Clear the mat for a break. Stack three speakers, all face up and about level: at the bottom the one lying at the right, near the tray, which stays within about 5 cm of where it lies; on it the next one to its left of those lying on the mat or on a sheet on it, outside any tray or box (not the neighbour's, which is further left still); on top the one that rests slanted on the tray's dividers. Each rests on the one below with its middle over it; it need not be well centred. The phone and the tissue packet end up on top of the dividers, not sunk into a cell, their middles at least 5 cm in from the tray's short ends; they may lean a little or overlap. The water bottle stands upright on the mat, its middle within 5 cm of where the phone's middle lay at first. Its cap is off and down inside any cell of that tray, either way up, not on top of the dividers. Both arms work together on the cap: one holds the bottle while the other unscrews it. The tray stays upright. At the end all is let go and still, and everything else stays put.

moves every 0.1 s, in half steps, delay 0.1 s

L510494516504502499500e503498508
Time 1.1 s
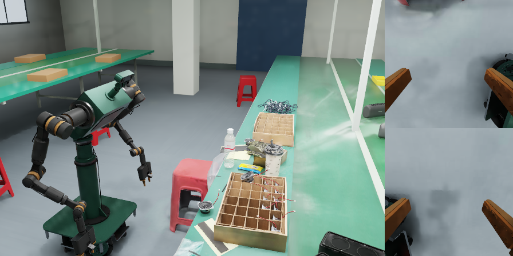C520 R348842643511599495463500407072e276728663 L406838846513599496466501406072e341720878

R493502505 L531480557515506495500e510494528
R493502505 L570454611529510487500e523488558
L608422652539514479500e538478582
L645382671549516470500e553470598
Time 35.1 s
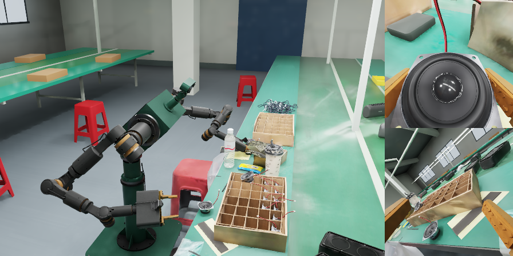C520 R481691541600493506509561421072e343691578 L587720744586550513516499401066e553676807

L500500500500500500492
L500488500502500500492
L500476500
L500472500
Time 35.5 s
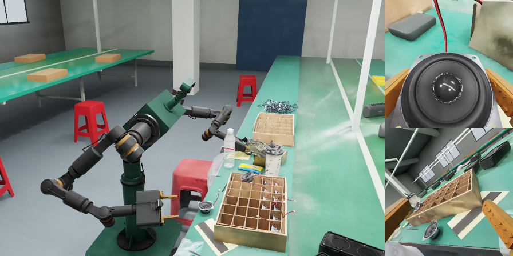C520 R481691541600493506509561421072e343691578 L586719745585550514516500401066e553676806

L502470500
L501478498
L500492498
hold
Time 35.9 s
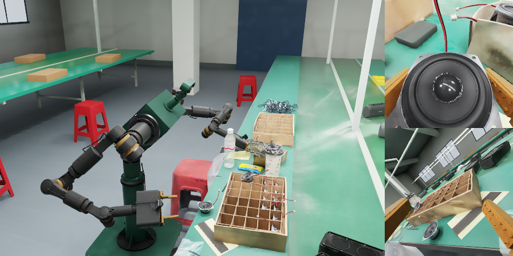C520 R481691541600493506509561421072e343691578 L587715744586550514516500401066e554674806

hold
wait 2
L500494498499502502490e500498502
L497482488499506504490e500494502
L496462476499510504490e503492495
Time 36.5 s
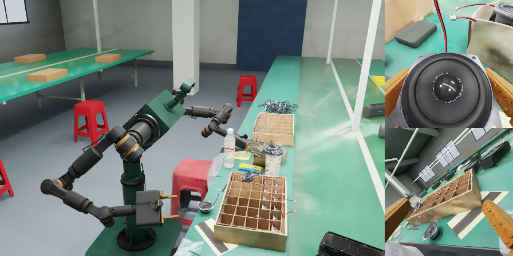C520 R481691541600493506509561421072e343691578 L586713744585551512514500401066e554673806

L491446465499514506490e504490493
L485430456498520507490e504488491
L478416452498526507490e504486491
L472406453497530505490e506484490
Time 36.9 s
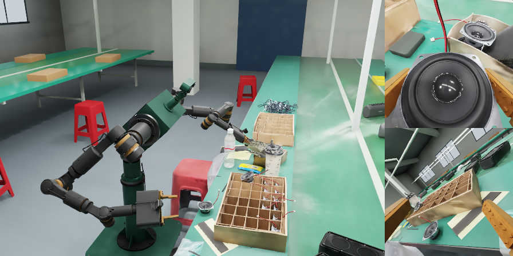C520 R481691541600493506509561421072e343691578 L583699735583556499499500400066e555671805

L465396451497536503490e506484490
L460390456498540500490e506484490
L454386462497542497490e506486490
L447388470496544493490e505488488
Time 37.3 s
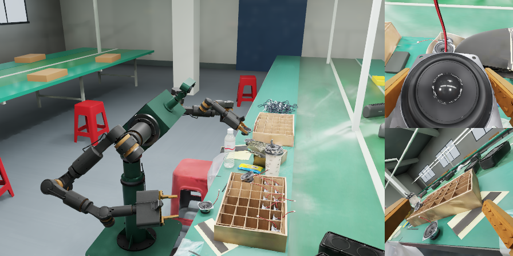C520 R481691541600493506509561421072e343691578 L574675725578557474469500405066e556668803

L445392478495544489490e504490491
L443398487496544484490e504490491
L445406493498540482490e505490488
L448418498498536482490e505492486
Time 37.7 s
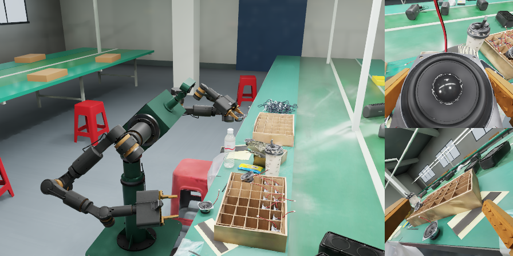C520 R481691541600493506509561421072e343691578 L562653722570548448439503421066e557666801

L453432503498532482490e504496491
L462446505496524484490e502498493
L472460505497518486490e502498493
L484478504498510492490e501500498
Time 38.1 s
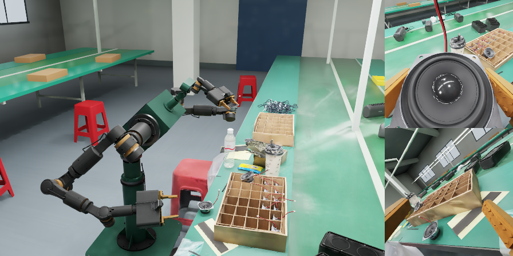C520 R481691541600493506509561421072e343691578 L554643723565540435426510433066e557664799

L494492501e500498498
hold
hold
hold
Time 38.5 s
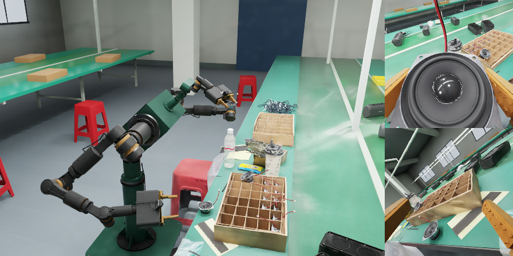C520 R481691541600493506509561421072e343691578 L553641723563539433425511435066e557664799

hold
L500502492e499502496
L498506466501506506490e501502485
L494512432503512512490e501502469
L490520400504516516490e501502452
L485528372505520519490e499504438
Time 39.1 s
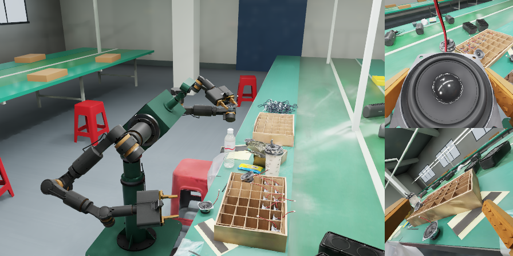C520 R481691541600493506509561421072e344691578 L551642712557542429420508440065e558664794

L480540349505520521490e497506427
L472554332505520521490e492506416
L464566319505522521490e486508409
L456578311505520519490e478508402
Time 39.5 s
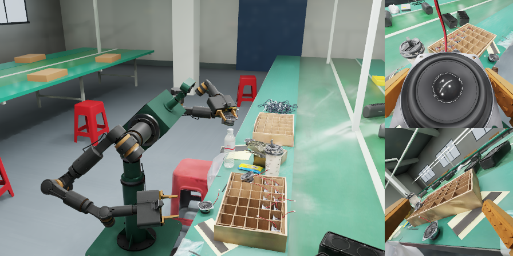C520 R481691541600493506509561421072e344691578 L546651677537552423411496454065e556664777

L450590310506518515490e471506396
L445600316505518511490e464506395
L441606325504516507490e457508399
L438608336502516501490e449508399
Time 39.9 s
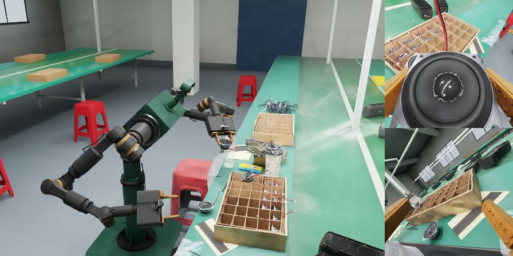C520 R481691541600493506509561421072e344691578 L534674631519558420406486468065e548666753

L437604351500516498490e444508406
L439596369499514494490e440506414
L441584385498514490490e438504420
L443570401495514489490e440504430
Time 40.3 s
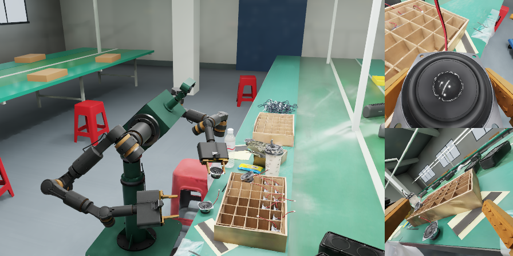C520 R481691541600493506509561421072e344691578 L521694601512556418403490480065e536667734

L449554416495514487490e442504440
L455540433495512487490e447502451
L463528449495510489490e458502463
L473520465496508493490e469500475
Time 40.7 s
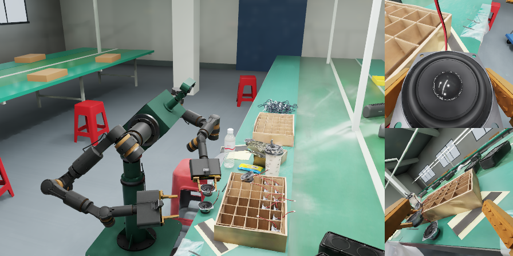C520 R481691541600493506509561421072e344691578 L511704586509551414401499489066e526668724

L485510481497504497490e482500486
L494504493e492500494
hold
hold
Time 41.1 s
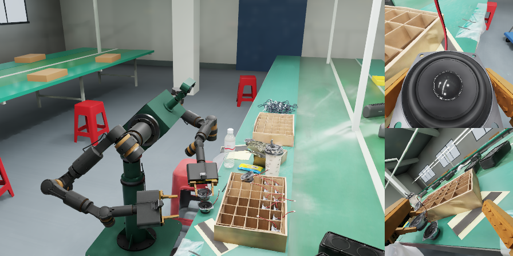C520 R481691541600493506509561421072e344691578 L509705583508550414400501491066e522668721

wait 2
L503512497
L507522494
L507526496
L507526496
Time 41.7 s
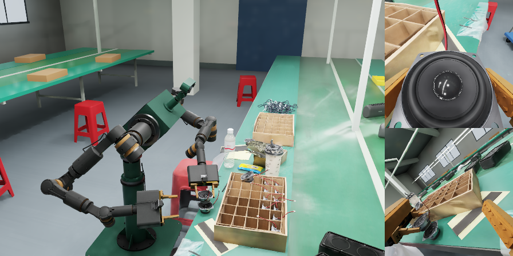C520 R481691541600493506509561421072e344691578 L510708583508550414400500491066e522670721

L503516497
L500512500
L500514500
L500510500
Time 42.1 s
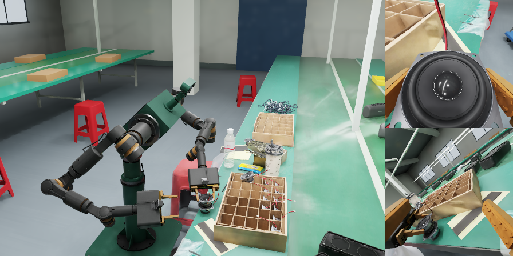C520 R481691541600493506509561421072e344691578 L510711582508550414400500491066e521672721

L500508500
L500504500500500500514
L500500500500500500508
L500500500500500500505
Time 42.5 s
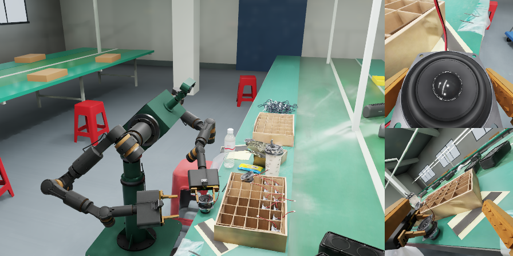C520 R481691541600493506509561421072e344691578 L510712582508549413400500491072e520673721

hold
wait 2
L501490504
L499478506
L501482504
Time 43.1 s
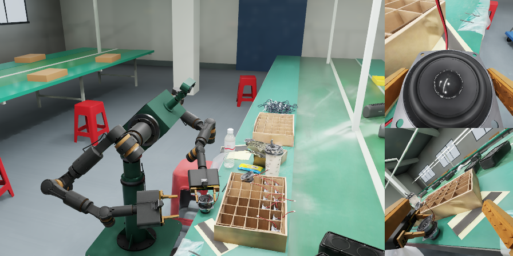C520 R481691541600493506509561421072e344691578 L510711583508550414400500491072e521672721

L501486504
L500486508
L498486511
L499486513
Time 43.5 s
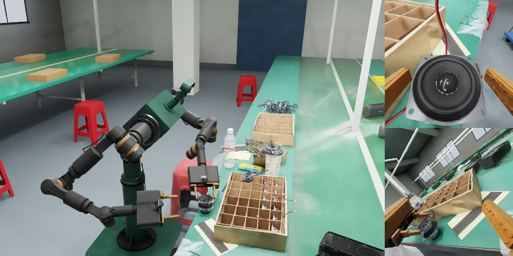C520 R481691541600493506509561421072e344691578 L510708584507550414400500491072e523671722

L500484516
L499484521
L501484520
L499482521
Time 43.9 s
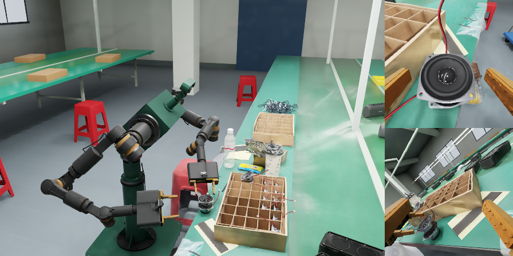C520 R481691541600493506509561421072e344691578 L510705588507550414400500491072e526670725

L498484519
L500494508
hold
hold
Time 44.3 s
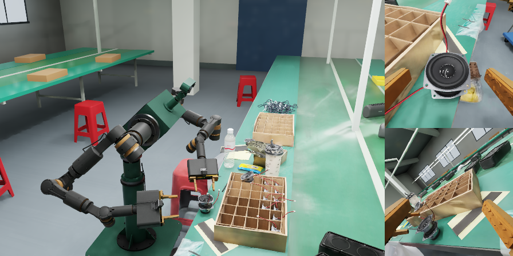C520 R481691541600493506509561421072e344691578 L510703591507550414400500491072e529670727

hold
L501502504e503502503
L499508515e507518513
L498518527499502502500e513540528
L498526542495502505500e517562543
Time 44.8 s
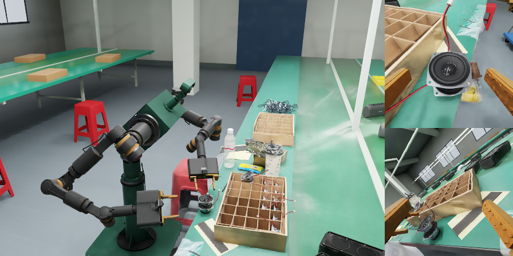C520 R481691541600493506509561421072e344691578 L510703593507549413400500491072e530672729

L499530556493500506500e516582558
L498532568492498508500e507598570
L501530582490496509500e498610585
L507526597487492507500e483620599
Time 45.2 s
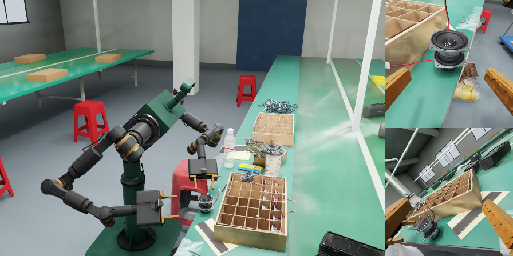C520 R481691541600493506509561421072e343691578 L510709608506543410401495491072e531694745

L512522610485488508500e465624611
L518516623485482506500e447620622
L527510636485476506500e431610630
L530506647485474506500e416598636
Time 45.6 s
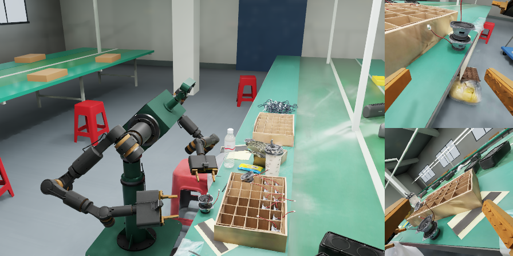C520 R481691541600493506509561421072e343691578 L514711634517531407403491479072e522717770

L534502656488470503500e404580637
L535498662492466502500e398560632
L533492663494466501500e395542628
L530490657496468499500e400524621
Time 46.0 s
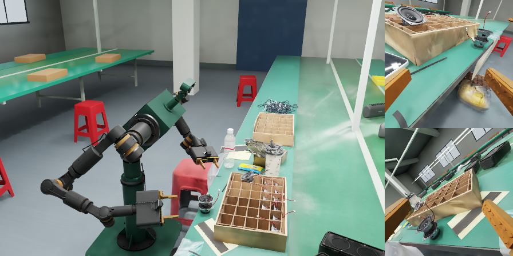C520 R481691541600493506509561421072e343691578 L523708669540524412411488456072e502731797

L526488648498470499500e409508609
L520486631500474500500e421498591
L515484605502480500500e437492571
L511488578501486498500e455490552
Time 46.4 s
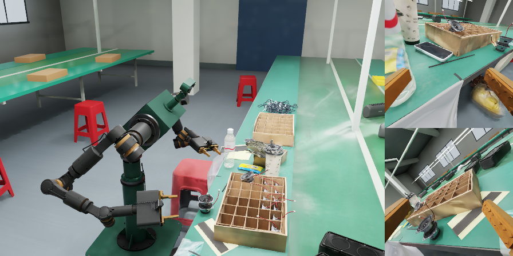C520 R481691541600493506509561421072e344691578 L528704698557522421421489439072e486733816

L505494544500490500500e473492531
L502500516e490498509
hold
hold
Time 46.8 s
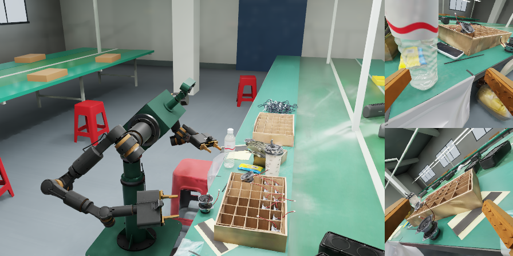C520 R482691541600493506509561421072e344690576 L529703704561522424424490436072e481732822

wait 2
R502500500e501502498
R504500499500498502500e502498489
R506500501499494504500e501490477
R508502500498490507500e501482463
R510504500498488511500e503476452
R515504501497486513500e507470443
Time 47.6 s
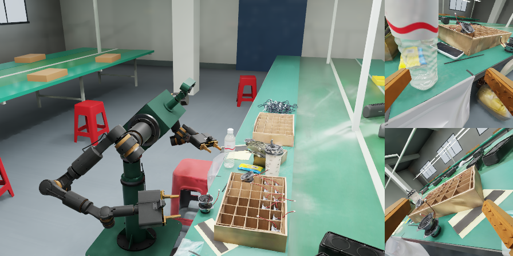C520 R483691541599497512511561422072e344688571 L529703704561522424424490436072e481732822

R518504500497484515500e511464434
R520506499498484519500e515456426
R522506499495482522500e520448421
R525506500493480522500e529440415
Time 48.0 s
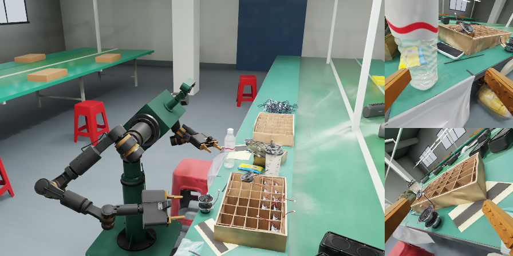C520 R487693541597510523512562422072e347679556 L529703704561522424424490436072e481732822

R527506500493480524500e537434413
R531506499494480528500e546428411
R535504500492482529500e557422412
R537502501489482531500e566416416
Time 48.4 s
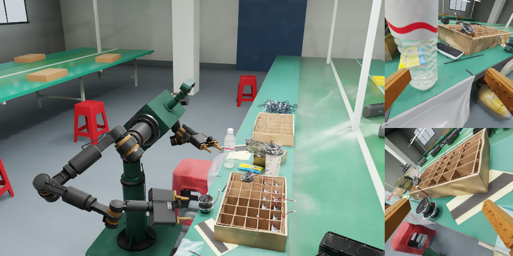C520 R493694541588530536511561422072e356665538 L529703704561522424424490436072e481732822

R541502500490484533500e577410420
R546500501487486532500e589406427
R549498507485486532500e600406437
R554496510483488533500e611404446
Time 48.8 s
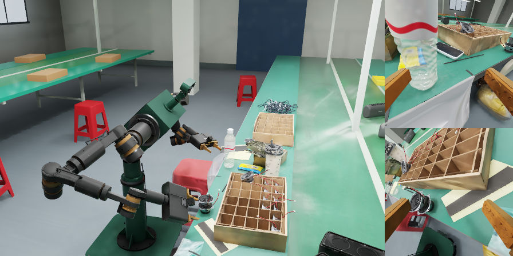C520 R503695541571557542504556417072e377643520 L529703703561522424424490436072e481732822

R559494513481490531500e619404457
R564494519480490529500e627406471
R568494527480492528500e634410484
R571496536479494526500e638416499
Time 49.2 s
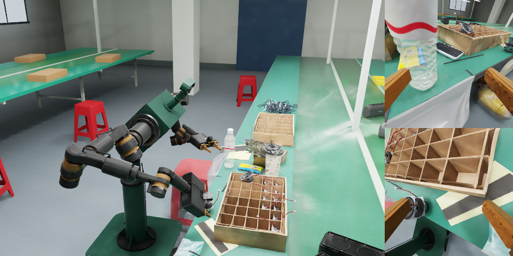C520 R515694544555575537497546411072e399625513 L529703703561522424424490436072e482732821

R574488542476494520500e637418514
R575490554478496518500e639426528
R575492562478496518500e639432540
R573492571477496514500e636440553
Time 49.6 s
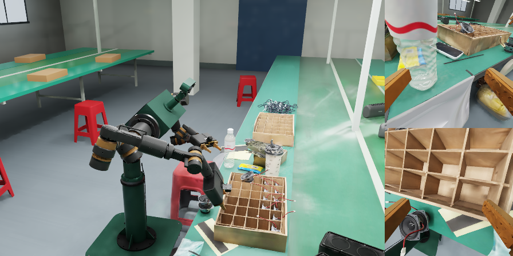C520 R532692555539589523492528404072e432607518 L529703703561522424424490436072e482732821

R571494579478498510500e629450563
R567498589479498507500e625458573
R562500596481496505500e616464581
R556502602482496502500e608472587
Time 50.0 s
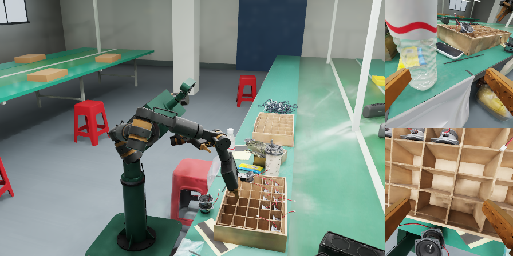C520 R547691573533594508492511401072e459597533 L529703703561522424424490436072e482732821

R550504605484498502500e598480589
R542506607485498499500e586486590
R535508609487496497500e576490591
R526510607489496497500e564494587
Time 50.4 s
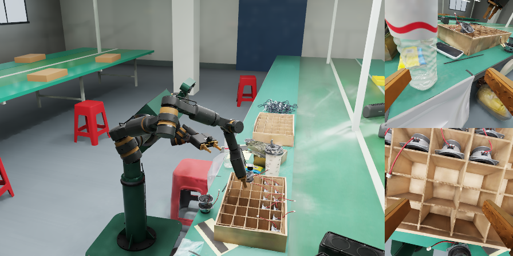C520 R556693596534594498492500400072e478593552 L529703703561522424424490436072e481732821

R520510600491496496500e553498584
R515510595493496498500e544500578
R509510586495498497500e536502572
R504510575497498497500e527502561
